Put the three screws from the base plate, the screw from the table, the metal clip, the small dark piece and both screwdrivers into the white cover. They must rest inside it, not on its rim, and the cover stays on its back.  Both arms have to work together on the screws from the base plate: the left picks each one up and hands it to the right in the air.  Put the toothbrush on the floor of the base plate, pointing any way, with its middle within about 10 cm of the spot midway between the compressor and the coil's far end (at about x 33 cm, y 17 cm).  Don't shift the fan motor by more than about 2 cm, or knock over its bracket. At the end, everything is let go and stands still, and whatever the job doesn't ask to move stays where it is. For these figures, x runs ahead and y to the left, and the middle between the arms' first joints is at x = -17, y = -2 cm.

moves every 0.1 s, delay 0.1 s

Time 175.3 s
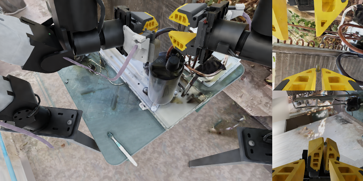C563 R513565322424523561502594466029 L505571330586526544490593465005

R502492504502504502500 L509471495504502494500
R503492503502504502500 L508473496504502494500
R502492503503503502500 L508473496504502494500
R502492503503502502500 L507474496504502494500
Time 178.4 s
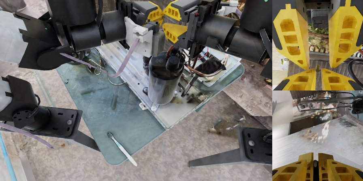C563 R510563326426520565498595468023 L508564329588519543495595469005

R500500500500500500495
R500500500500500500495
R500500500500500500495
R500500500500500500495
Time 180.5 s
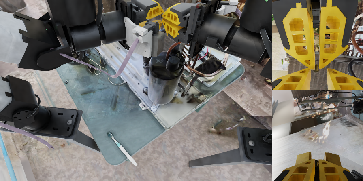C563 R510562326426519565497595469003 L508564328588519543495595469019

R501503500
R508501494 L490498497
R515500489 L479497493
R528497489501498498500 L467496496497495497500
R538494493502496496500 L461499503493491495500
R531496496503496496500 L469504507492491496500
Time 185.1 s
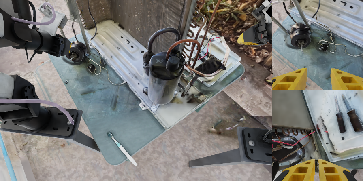C563 R591629364434572524575561524003 L423611354509579560593514467028

R520534510506491489500 L474519514492480495500
R517527509506492491500 L477515513494483496500
R515529507505491490500 L476519511493482496500
R515531508506490488500 L474524511492480495500
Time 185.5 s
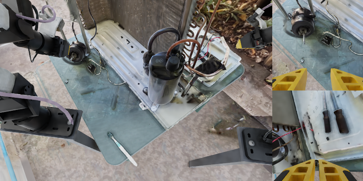C563 R595639367440577522579552533003 L418618355504585552598507480028

R514534509507489486500 L471533510489478495500
R511535504506488486500 L471535508488476495500
R503536501505487486500 L472536506487476495500
R497536501505486486500 L473538504487476494500
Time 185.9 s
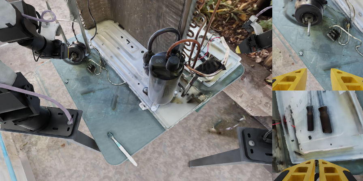C563 R600650369451584522582535545003 L411630357500592538600500501028

R495525499503490490500 L479526503491482496500
R489523493502490491500 L481527502491482497500
R484524488502490490500 L480531501490481496500
R484522484500492493500 L482528501492483497500
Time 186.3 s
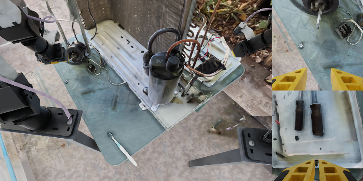C563 R598657371461589525581520556003 L407640357499596527599496517028

R474519478498491492500 L481531497490482497500
R470516476500491490500 L481534498489481496500
R474511478499492492500 L482529500491483497500
R472501480500493493500 L483530498491482497500
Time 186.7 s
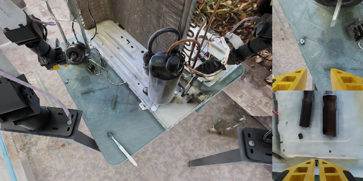C563 R590664365467592521577514562003 L404649356500599516595495529028

R474493488504494491500 L484532498490482497500
R477489490504495492500 L484531498491483498500
R480498495503496494500 L485534496492486499500
R488505500503499496500 L486535496494488499500
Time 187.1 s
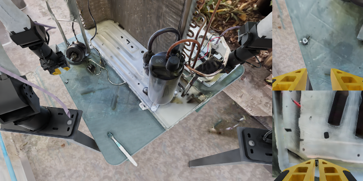C563 R579666358473594520571505570003 L401659356502600506590495544028

R492511498502500497500 L487536496495490499500
R493516491 L489530494496492500500
R494521485496500500500 L490525496497494500500
R496521485495501501500 L491521498499495501500
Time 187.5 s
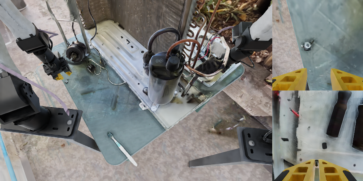C563 R578668360476594524570499571003 L400668355504600501588496548028

R498517490497501501500 L491519499500495501500
R498513496 L491517497500496501500
R498510499 L491516498499496501500
R498509500 L491514498499496501500
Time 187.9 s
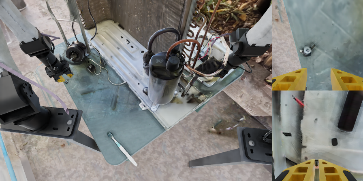C563 R578673358477595522570501571003 L399672355504600501587496549028

R498507501 L492511499500496501500
R498505501 L492508498500496501500
R498503501 L492507497500496501500
R498503500 L492507497500496501500
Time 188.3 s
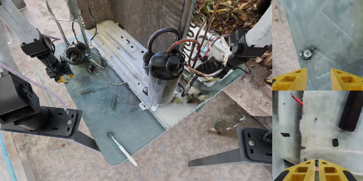C563 R578673358477595522570501571003 L399673356504600501587496549028

R498503500 L493507497499496501500
R498503500 L493507497499496501500
R498502499499500501516 L494505497499497501500
R498500500499500501516 L496503499
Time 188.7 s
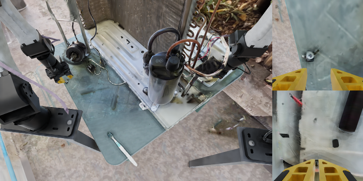C563 R577674358477595522571501571007 L398675355503600501586497551028

R499500500500500501509 L498501501
hold
R499500498
R499500498
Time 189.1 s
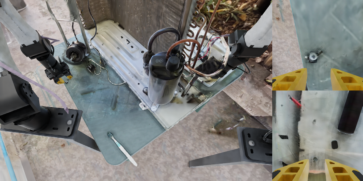C563 R577674358476594523571501570019 L397675355503600501585497552028

R499500498 L500503500
R499500498 L501506500
R500500498 L501507499
R500500498 L501505499
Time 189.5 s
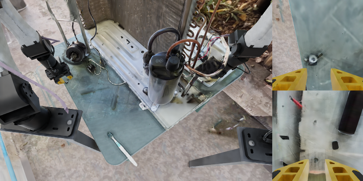C563 R577674358476594523571501571019 L397676355503600501585497552028

R500500498
R500501498
R500501498
R500500498
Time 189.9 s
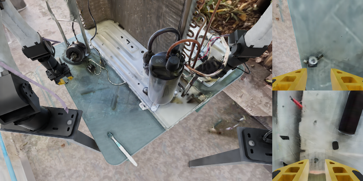C563 R577674358476594523571501571019 L397677355503600501585497552028

R500500498
R500500498
R500501498
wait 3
L499500500500503500500
L497501500499506501500
L496502500499509502500
L495503499499510502500
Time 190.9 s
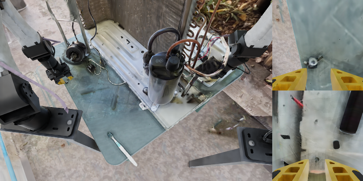C563 R577674358476594522571501571019 L396677356502600501586498550028

L496506496498509502500
L497508496498507501500
L498507496498505501500
L498504497499504500500
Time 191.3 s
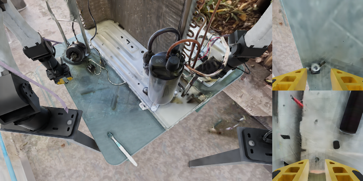C563 R577674358476594522571502571019 L395679356500600500590500544028

L498502497
L499501498
L499501498
L499501498
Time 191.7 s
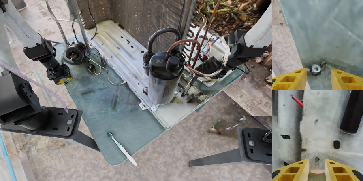C563 R577674358476594522571502571019 L395679355500600500590500543028

L499501498
L499501498
hold
L500502500
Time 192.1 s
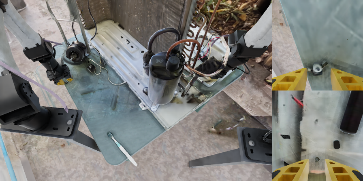C563 R577674358476594522571502571019 L395680355500600500591500542028

L500504500
L501503500
L501502499
hold
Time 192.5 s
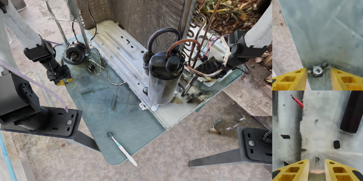C563 R577674358476594522571502571019 L395680355500600500591500541028

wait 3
L501501499500500500495
L501501499500500500495
L501501499500500500495
L502501499500500500495
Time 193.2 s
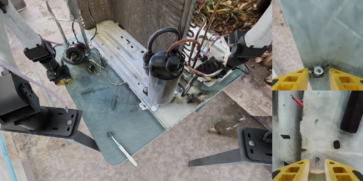C563 R577674358476594522571502571019 L395680355500600500591500541024

L502501499500500500495
L502501499499500500495
L502501498499500500495
L502501498499499500495
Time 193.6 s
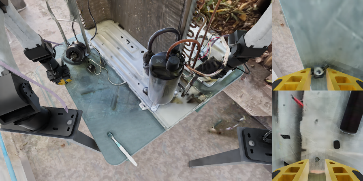C563 R577674358476594522571502571019 L395680355500600500591500541017

L502501498499500500495
L502501498499500500495
L501501498499499500495
L501501498499499500495
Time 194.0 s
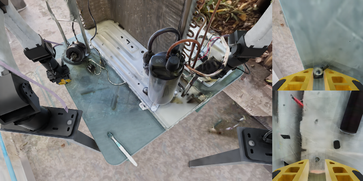C563 R577674358476594522571502571019 L395680355500600500591500541011

L501501498499499500495
L501501498499499500508
L500501498
L500501498
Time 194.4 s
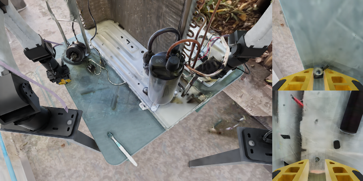C563 R577674358476594522571502571019 L395680355500600500591500541011

L501501498
L501501498
L500501498
L500501498
L500501498
L500501498
R500492501 L499499501500500500500
R501483502 L498496505501500500500
R505470507500501500500 L496494510503500501500
R510455518502501501500 L494491515504500502500
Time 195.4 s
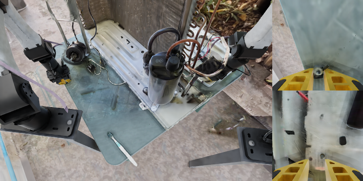C563 R577675354475595518571505570019 L395680355500600500591500542011

R511454530506501501500 L495491513503500501500
R522464538507504504508 L493487517505500502500
R532479537504506507508 L492484520506500502500
R529485532504505506500 L493484518505500502500
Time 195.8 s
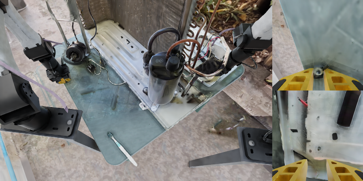C563 R579667357473595516573509568024 L394680356499600501591501542011

R529486533504505508500 L494472516505500502500
R528490524500505511500 L495460514505500502500
R523488521500505512500 L500447512506501502500
R522484520502506511500 L504441513507501502500
